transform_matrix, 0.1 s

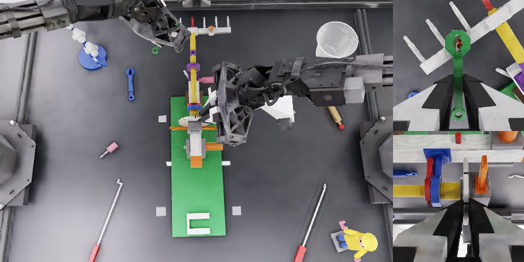R 70 -12 140, -1 58 -81, -100 -3 -1, 4. L 253 72 135, 23 -17 -96, -56 -83 1, 8. Camera -156 -7 800, 29 1 -96, -1 -100 -1
right matrix: 0.026 -1.000 -0.010 0.070 -0.811 -0.027 0.584 -0.012 -0.584 -0.007 -0.811 0.140; gripper: 0.004
left matrix: 0.796 -0.559 0.232 0.253 -0.532 -0.829 -0.171 0.072 0.287 0.013 -0.958 0.135; gripper: 0.008

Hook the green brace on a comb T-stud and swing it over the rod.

right matrix: 0.027 -1.000 -0.009 0.071 -0.815 -0.027 0.579 -0.013 -0.579 -0.008 -0.816 0.138; gripper: 0.000
left matrix: 0.801 -0.560 0.212 0.250 -0.538 -0.829 -0.154 0.074 0.262 0.009 -0.965 0.129; gripper: 0.000
